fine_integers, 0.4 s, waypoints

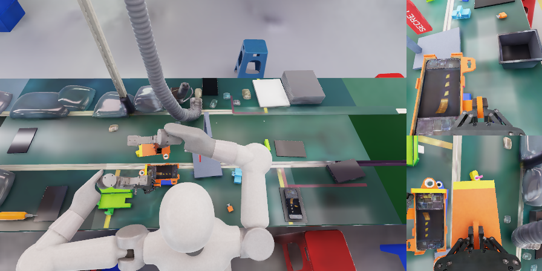R 439 179 343, 35 39 -85, 91 7 41, 8. L 304 190 171, 15 -75 -64, -98 -2 -21, 8. Camera -97 -16 1244, 55 -3 -84, -4 -100 2
43897,17948,34303,19583,22811,8562,783,30442,18960,17080,16977,-18352,9999,794

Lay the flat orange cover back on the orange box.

41595,17634,29725,20621,23361,9177,0,30446,18967,17080,16973,-18358,9994,0
